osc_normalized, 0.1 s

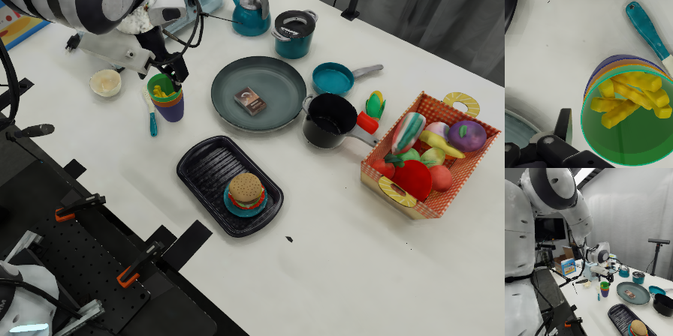R 486 129 128, -1 -1 -100, -26 97 0, 88. Camera 233 -360 691, 35 30 -89, 64 -77 -1

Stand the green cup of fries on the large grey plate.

[-0.001, -0.001, -0.014, 0.000, 0.000, 0.000, -1.00]
